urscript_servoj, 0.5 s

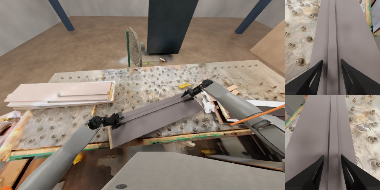R joints -36 -54 49 72 -17 18 86, 539 -328 69, -26 66 -71, 93 36 0, 47. L joints -30 50 -2 -122 8 23 47, 338 217 67, 25 -66 -71, -93 -35 0, 50. Torso joints -170. Base. Camera 161 61 724, 54 0 -84, 0 -100 0
servoj([-0.6200, -0.9503, 0.8636, 1.2600, -0.3039, 0.3223, 1.5040]) # right
rq_move(122) # right
servoj([-0.5305, 0.8776, -0.0387, -2.1344, 0.1410, 0.4082, 0.8283]) # left
rq_move(113) # left
set_torso([-0.170])
set_base([0.000, 0.000, 0.0000])

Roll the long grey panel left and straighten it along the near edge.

servoj([-0.6431, -0.9586, 0.9061, 1.2538, -0.3280, 0.3288, 1.4840]) # right
rq_move(163) # right
servoj([-0.5299, 0.8762, -0.0417, -2.1307, 0.1385, 0.4040, 0.8263]) # left
rq_move(154) # left
set_base([0.000, 0.000, -0.0003])
